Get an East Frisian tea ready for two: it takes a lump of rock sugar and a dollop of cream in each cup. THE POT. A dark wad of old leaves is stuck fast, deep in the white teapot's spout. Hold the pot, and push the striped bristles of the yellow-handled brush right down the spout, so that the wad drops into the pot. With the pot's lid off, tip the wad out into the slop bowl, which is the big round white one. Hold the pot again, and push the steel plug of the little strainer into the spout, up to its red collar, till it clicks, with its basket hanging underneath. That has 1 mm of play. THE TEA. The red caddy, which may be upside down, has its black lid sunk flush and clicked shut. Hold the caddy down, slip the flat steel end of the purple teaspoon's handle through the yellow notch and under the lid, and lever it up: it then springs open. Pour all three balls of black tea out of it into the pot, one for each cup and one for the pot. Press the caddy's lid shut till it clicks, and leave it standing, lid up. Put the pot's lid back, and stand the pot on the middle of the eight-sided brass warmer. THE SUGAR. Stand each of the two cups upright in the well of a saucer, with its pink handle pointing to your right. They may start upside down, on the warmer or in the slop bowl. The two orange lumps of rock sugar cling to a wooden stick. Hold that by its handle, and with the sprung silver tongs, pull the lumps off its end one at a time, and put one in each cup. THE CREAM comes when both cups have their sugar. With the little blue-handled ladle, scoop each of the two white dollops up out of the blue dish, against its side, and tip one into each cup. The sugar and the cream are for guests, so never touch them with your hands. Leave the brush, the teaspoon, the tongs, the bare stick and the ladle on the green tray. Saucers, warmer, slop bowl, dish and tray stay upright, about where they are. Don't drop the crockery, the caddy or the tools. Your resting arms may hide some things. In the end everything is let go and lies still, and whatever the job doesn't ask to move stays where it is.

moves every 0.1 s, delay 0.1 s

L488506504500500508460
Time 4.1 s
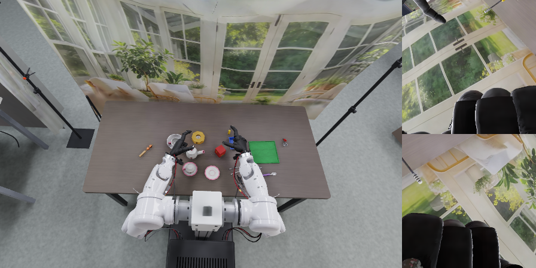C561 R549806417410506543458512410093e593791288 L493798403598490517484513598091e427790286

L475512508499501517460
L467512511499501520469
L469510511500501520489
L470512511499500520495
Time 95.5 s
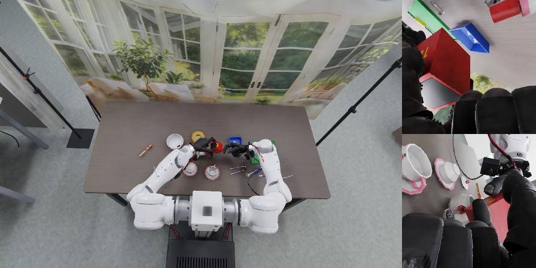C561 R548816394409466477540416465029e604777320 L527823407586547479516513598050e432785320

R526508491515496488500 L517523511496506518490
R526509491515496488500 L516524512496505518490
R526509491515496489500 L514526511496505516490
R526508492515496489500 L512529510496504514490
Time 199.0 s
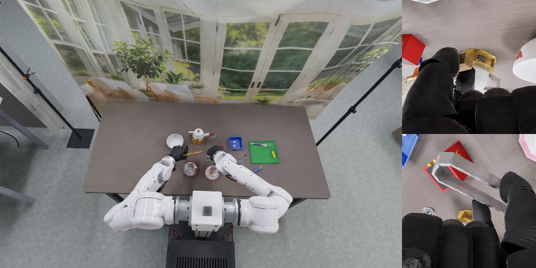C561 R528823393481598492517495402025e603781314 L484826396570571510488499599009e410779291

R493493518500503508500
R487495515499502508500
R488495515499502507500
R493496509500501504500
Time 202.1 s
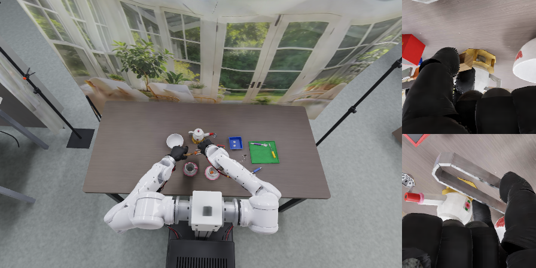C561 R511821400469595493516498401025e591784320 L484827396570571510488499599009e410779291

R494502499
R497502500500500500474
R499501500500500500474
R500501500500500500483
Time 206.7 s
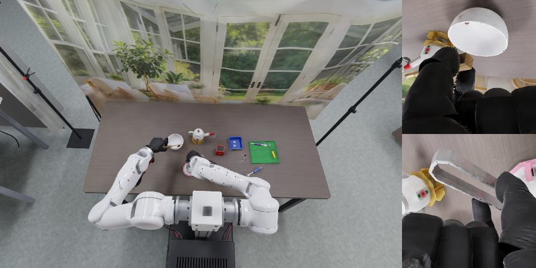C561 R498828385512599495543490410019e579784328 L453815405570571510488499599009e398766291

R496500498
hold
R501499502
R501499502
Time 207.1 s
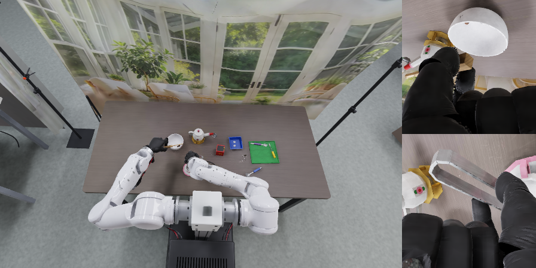C561 R497828384514599495544490411019e578784328 L453815405570571510488499599009e398766291

R501499501
R501498501
R500498501
R501499501
R501499501
R501499501
R501499501
R501499501
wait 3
R498508500
R496517499
R495523496
R495522495
R496515496
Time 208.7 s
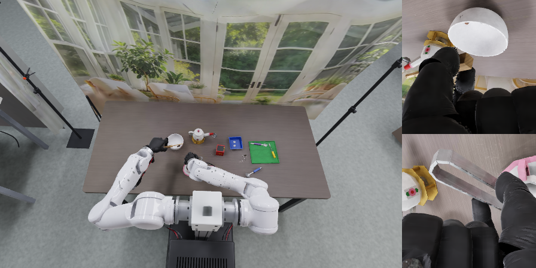C561 R496834385514599496544490411019e577785327 L453815405570571510488499599009e398766291

R497509497
R498504498499500501514
R498502499499500501510
R499501499500500500507
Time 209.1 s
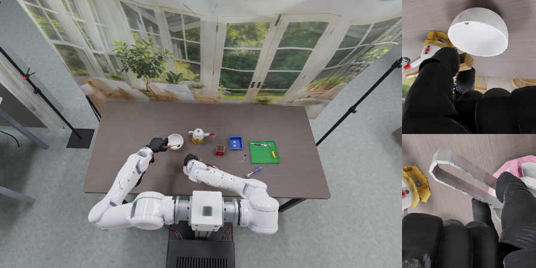C561 R495837384514599496544490411025e576785326 L453815405570571510488499599009e398766291

hold
hold
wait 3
R503489499
R506477500
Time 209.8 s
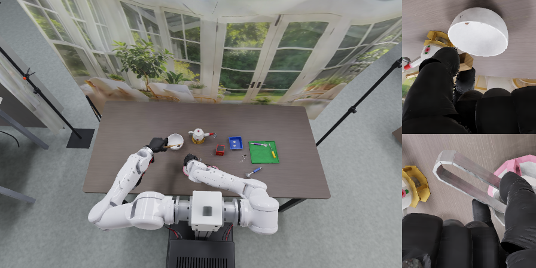C561 R496836383514599496544490411025e577785326 L453815405570571510488499599009e398766291

R516471506500501503500
R526473510500503505500
R535484513499505505500
R536494513499505505500
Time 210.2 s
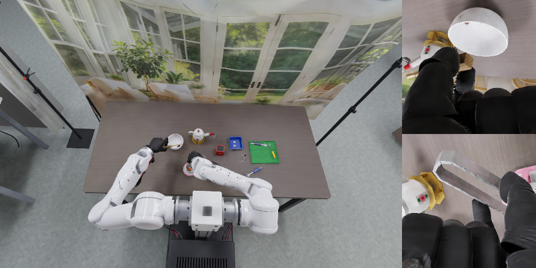C561 R504826386509599494542491410025e585783326 L453815405570571510488499599009e398766291

R538499513499505505500
R525500508500503503500
R525499509500503503500
R529499510499503505500
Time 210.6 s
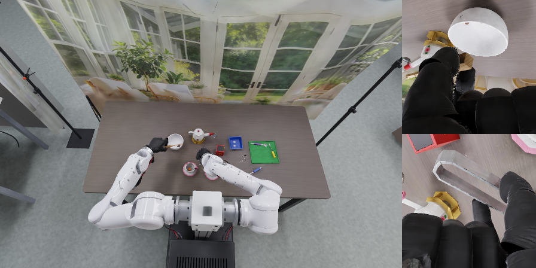C561 R514827389503600492538492408025e594781323 L453815405570571510488499599009e398766291

R539499514499505504500
R526499509500503502500
R524499508500503503500
R529499509499503505500
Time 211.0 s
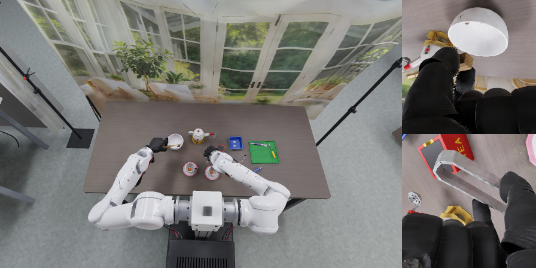C561 R526826393496600491534493406025e603778318 L453815405570571510488499599009e398766291

R539499513499505505500
R526499509500504503500
R525500508500503502500
R530500510499503504500
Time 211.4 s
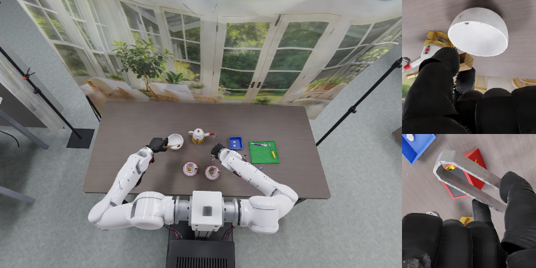C561 R536826396491599490530494405025e609776315 L453815405570571510488499599009e398766291

R540500513499505504500
R527499509499504502500
R526500508499503503500
R530499510499503505500
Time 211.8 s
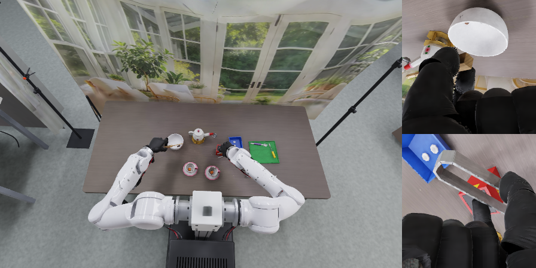C561 R547826399485598489526493404025e615772312 L453815405570571510488499599009e398766291

R541500513499506504500
R526499509500504502500
R526499509500503502500
R530499510499503505500
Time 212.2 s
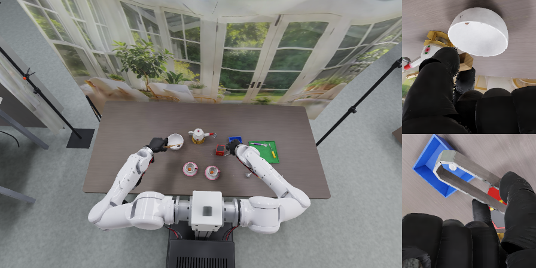C561 R558826403479597489522494403025e619769309 L453815405570571510488499599009e398766291

R541500513499505504500
R527500509500504502500
R525499508500503503500
R529499509499503505500
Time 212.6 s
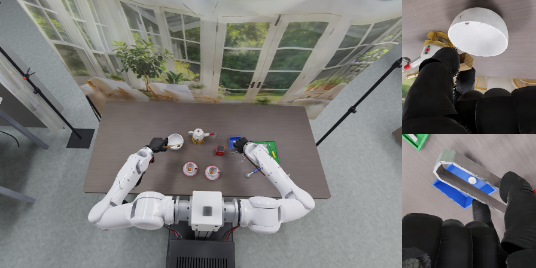C561 R570827407471595489518494402025e622765307 L453815405570571510488499599009e398766291

R541499513499505504500
R527498509500504502500
R526498510500504503500
R529498511499504505500
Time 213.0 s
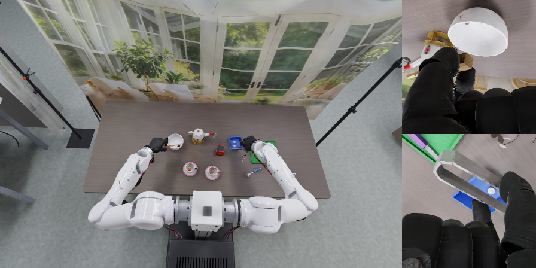C561 R581827410467594489513493401025e624763306 L453815405570571510488499599009e398766291

R540498513499505504500
R526497510500503503500
R526498510500504503500
R529499511500504505500
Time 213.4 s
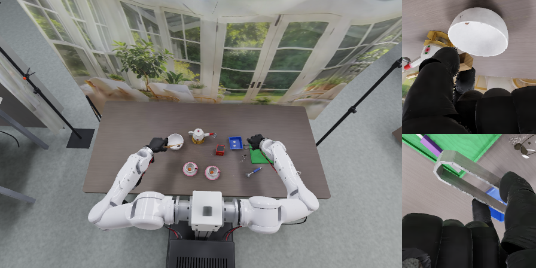C561 R592827413461592489509492401025e624762307 L453815405570571510488499599009e398766291

R537499514499505505500
R523498509500503503500
R519507509500504504500
R520517508499504505500
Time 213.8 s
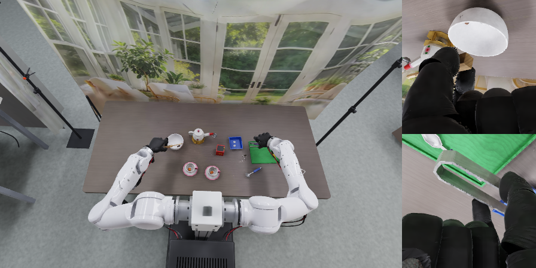C561 R603828417455589491504492400025e623762310 L453815405570571510488499599009e398766291

R523520508499505505500
R514518506500504504500
R508517504500503503500
R504515502
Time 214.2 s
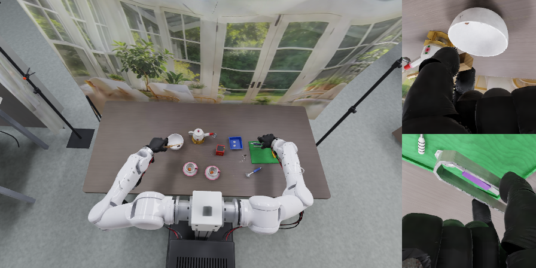C561 R610836419450586492499491400025e620765313 L453815405570571510488499599009e398766291

R503512502499501502500
R502509502
R502507503
R502506502501501501500
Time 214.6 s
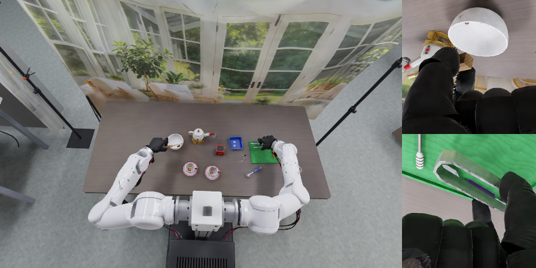C561 R611841420448585492498489401025e617766316 L453815405570571510488499599009e398766291

R502506502
R502506501500501501500
R501505501
R500502502
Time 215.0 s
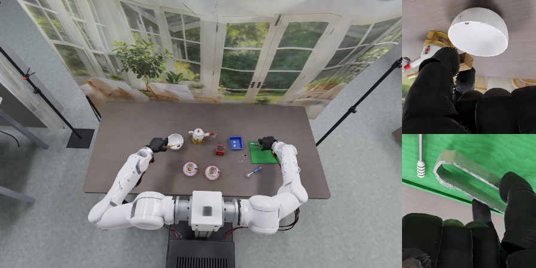C561 R612844420447585493497490401025e616767318 L453815405570571510488499599009e398766291

hold
R499499501
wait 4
R499501501503498499500 L509498500498498493495
R498503502505496496500 L519496501495496486495
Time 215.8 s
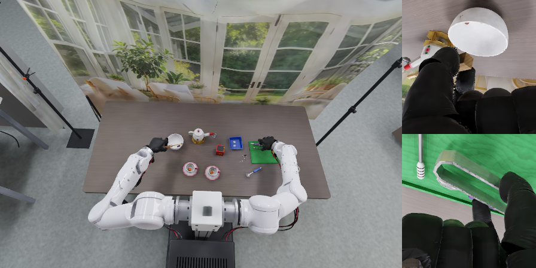C561 R612844421447585494497491400025e615767318 L454815405572569510487499599009e398766291

R499507499503497497500 L522496502495495483495
R500508499 L521495503495495483495
R501507499 L521495503495495483495
R499504501 L522494504495496482495
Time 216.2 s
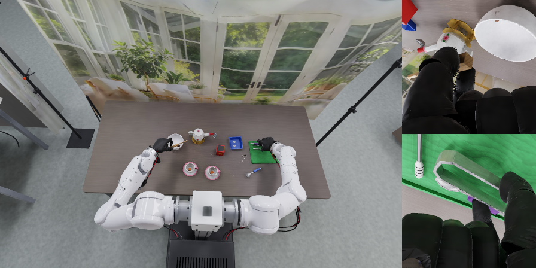C561 R612847420450587495501495400025e615768318 L463813405585551510482511598009e403772291

R499502501 L522494503495496482495
L521495503495495483495
R500500500500500500518 L522496502495495483495
R500500500500500500518 L522496502495495483495
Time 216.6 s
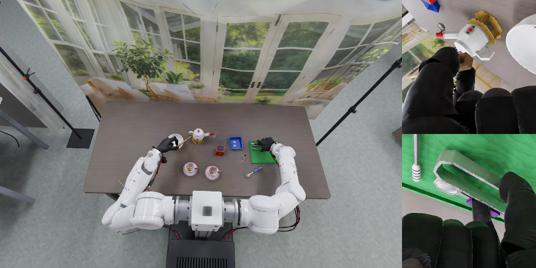C561 R612847421450586495501495400029e615768319 L472811406595529512481523595009e409778291

R500491500500500500508 L522497501495495483495
R500481500 L523497501495495482495
R491475501498503504488 L522497501495496483495
R479475500495504508488 L521497501495496484495
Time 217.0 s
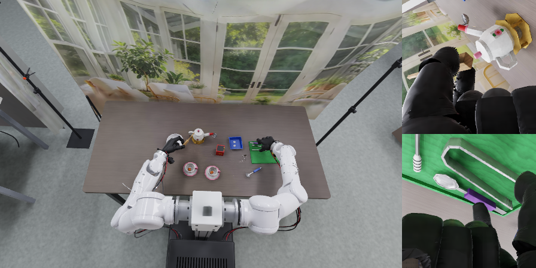C561 R611843420449586494500493400039e616767317 L481809407598505518482534592009e417784290

R482483500497502506494 L513499501496497490495
R482485501497503506500 L512500500496498491495
R476484499494505509500 L513499501496497489495
R470480501494504510500 L516498501497497488495
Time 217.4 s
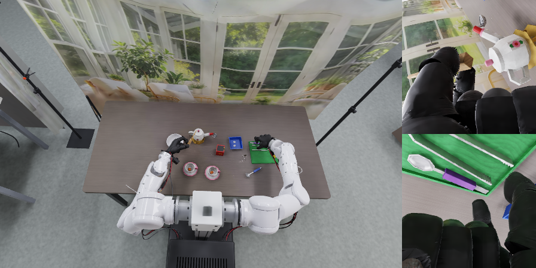C561 R602836420439579491496486401031e618767315 L487807407597489522485542589009e423788289

R470481501495504510500 L516499500496497489495
R468481500494505511500 L515498500496497488495
R469482499494505510500 L515498500496497488495
R469481500494504510500 L516499501496497488495
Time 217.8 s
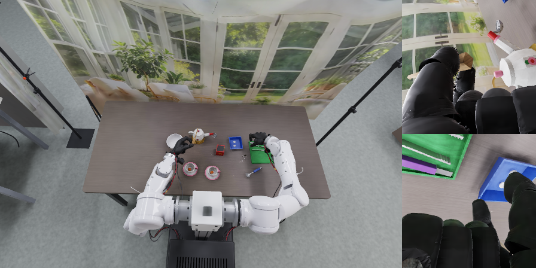C561 R590829420428568489491476403031e617768314 L493806408593474527489549586009e430791288

R468481500494504511500 L516498501496497488495
R469481501495505510500 L516498500497497489495
R469481500494505510500 L515498500497497489495
R468481499494504511500 L516499500496497488495
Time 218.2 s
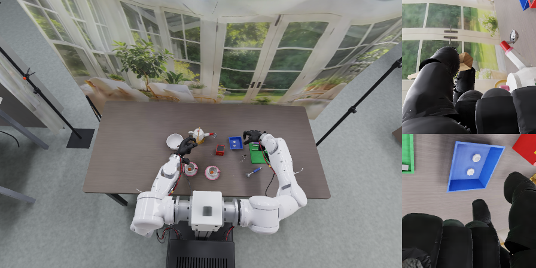C561 R576821420417554489489464407031e615770315 L500804408585459533494555583009e439794287

R469481500494504511500 L516498501496497488495
R470481499494504510500 L516498500496497488495
R469480499494505511500 L516498500496496488495
R469481499494505511500 L516498500496497488495
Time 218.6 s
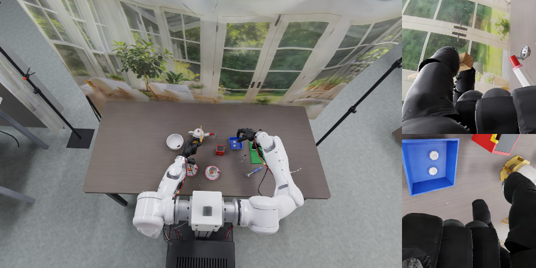C561 R565814420410542491489456411031e613772316 L505803409577449539500560580009e446795287

R469482499494504510500 L516498500496497488495
R468481499494504511500 L515498501496497488495
R469480500494504511500 L516498500496497489495
R469481499494504510500 L509500500498498494495
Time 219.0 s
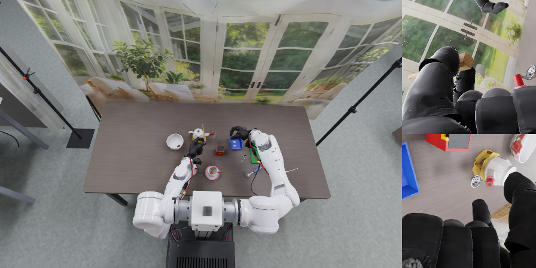C561 R552807419404527494490446416031e609775317 L512802409565439545507563577009e454796286

R468480499494505511500 L503501499
R468480499494505511500
R469481499494504511500
R470481500494504510500
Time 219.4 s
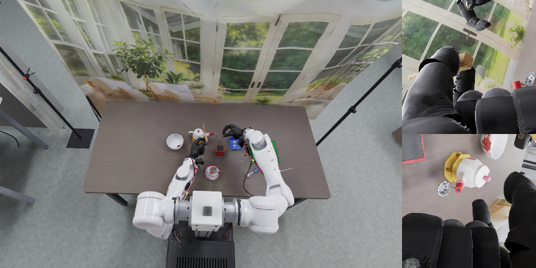C561 R540800419401512499493437423031e604778318 L513802409562437546508564576009e456796286

R474484500495504509500
R481487499497503507500
R484493498498502505500
R485496498498501503500
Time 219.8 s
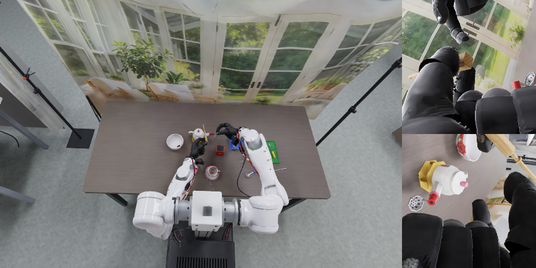C561 R530794419400500504497432427031e599781319 L513802409562437546508564576009e456796285

R486498497498501503500
R488498497
R490499497499501502500
R492499498
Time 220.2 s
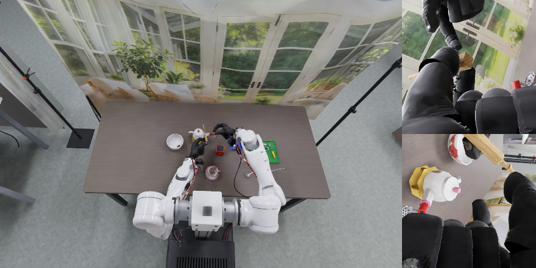C561 R526794418400498505498430428031e596783318 L513802409562437546508564576009e456796285

R492499498499500502500
R492499499
R492499498499501501500
R495500499
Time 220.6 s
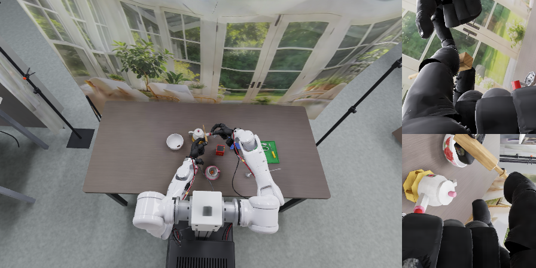C561 R523793418400496506499430429031e595783318 L513802409562437546508564576009e456796285

R497500499
hold
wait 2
R495501497500506497500
R490502494500512494500
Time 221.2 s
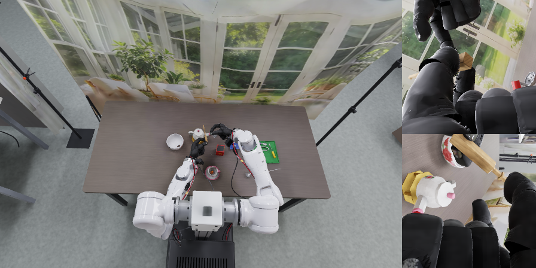C561 R522793418400497509496429429031e594784318 L513802409562437546508564576009e456796285

R483502490500508496500
R484503492500503499500
R489503495500502499500
R492502497
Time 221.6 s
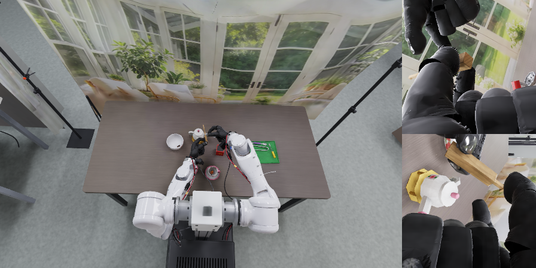C561 R517795415402502519485430430031e590787314 L513802409562437546508564576009e456796285

R493501498
R494502498
R493503498
R492504498
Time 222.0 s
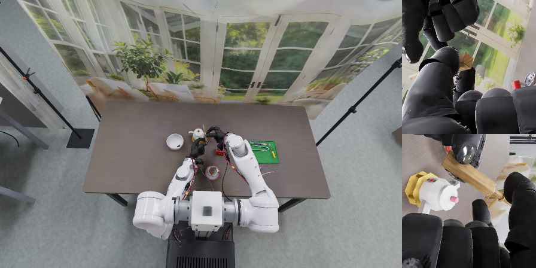C561 R514795415402503520484430430031e589788314 L513802409562437546508564576009e456796285

R494503499
R498502499500500500471
R500500500500500500471
R500500500500500500495
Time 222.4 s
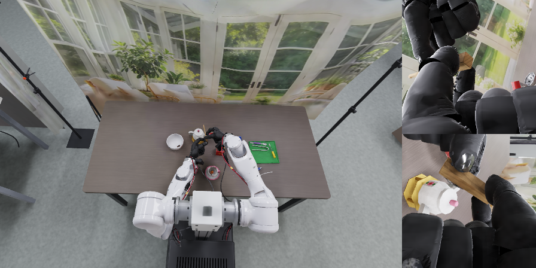C561 R512796414402503520484430430008e588788314 L513802409562437546508564576008e456796285

R500500500500500500495
R500500500500500500495
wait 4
L500500500500500500525
L500500500500500500525
L490503499500500500516
L481507496
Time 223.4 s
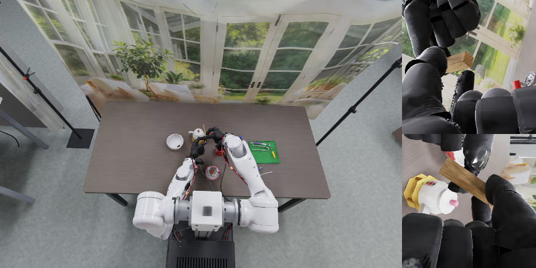C561 R513796414402503520484430430008e588788314 L513802409562437546508564576027e456796285

R513506499502498496495 L478509496
R527512498504496491495 L482508495
R534515500504495489495 L485506496
R532513499504495490495 L476504498
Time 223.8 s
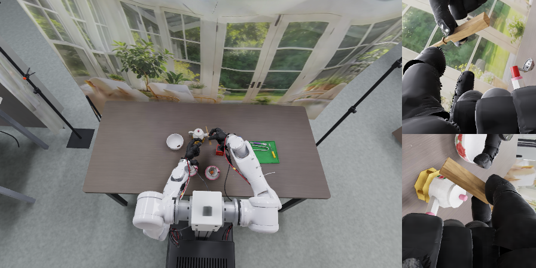C561 R520800413402511515481435427008e594786313 L504805408562437546508564576028e451795283

R532513500505496489495 L467502499
R533514500504496489495 L462501500
R520510499502497493495 L477501500
R522510500503497493495 L477501500
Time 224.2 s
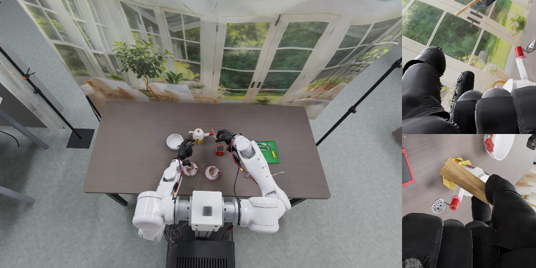C561 R530804413403522511478441423008e602782312 L493805408562437546508564577028e446795282

R526511499504495491495 L471501499
R534515500504496489495 L461502500
R521509500502497493495 L476502500
R521509500502497493495 L477502500
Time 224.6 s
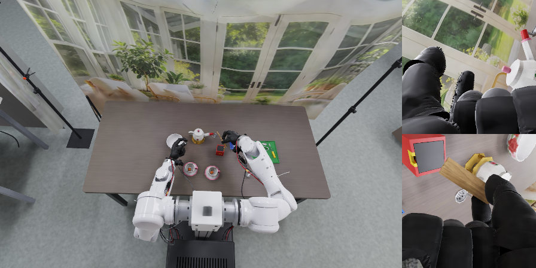C561 R540809413406533507476447418008e608779310 L481805408562436546508564577028e441794281

R526511500504496491495 L471502499
R533514500504496490495 L461502501
R522510499502497494495 L476503500
R522510499502497493495 L477502500
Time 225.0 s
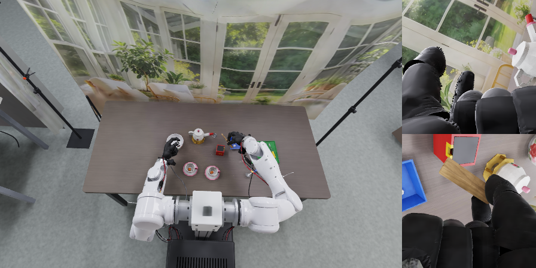C561 R550813413410542504475454415008e612775309 L470805408562436546508564577028e436792281

R526512499504496491495 L471502499
R533515499504496489495 L461502501
R522510499502497493495 L475502500
R521509499502497493495 L476501501
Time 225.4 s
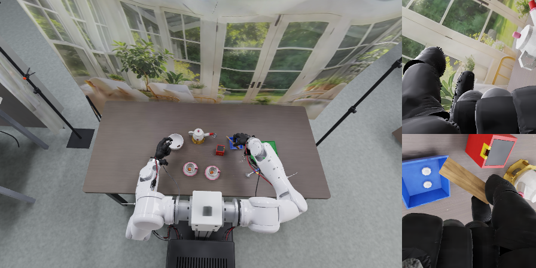C561 R559817412415553501475461411008e616772307 L458805409562437546508564577028e431791282

R526512499504496491495 L471501500
R533514499504496490495 L461501501
R522510498502497494495 L475501501
R523510499503497493495 L491501501
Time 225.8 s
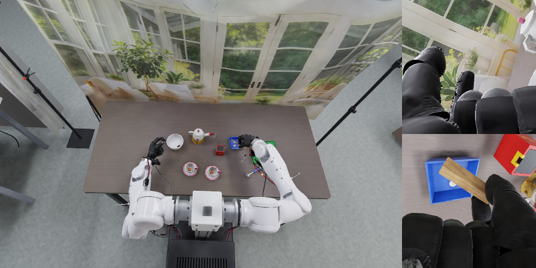C561 R569822412421562499476468408008e619769306 L446805409562437546508564577028e427789283

R529513499504495490495
R534515498504496489495
R533514499504496490495
R534516498504495489495
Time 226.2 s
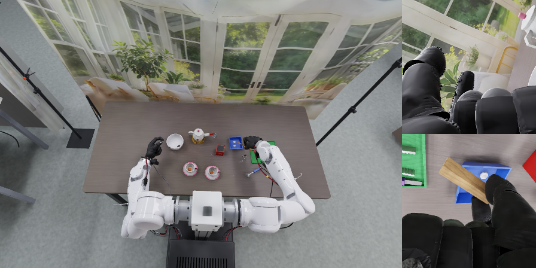C561 R580826412430572498478477405008e622767304 L445805409562437546508564577028e427789283

R533515498504495489495
R533515498504495490495
R534515498504495489495
R534515498503496489495
